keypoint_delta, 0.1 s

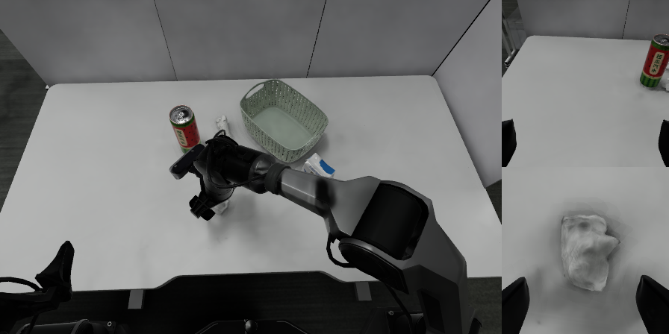R -74 619 253, -11 99 10, 65 -1 76, 76. L -313 421 85, -9 44 90, 99 -1 10, 100. Camera 678, 0 88 47, 100 0 0

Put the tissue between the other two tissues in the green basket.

R496530506499500508494500500
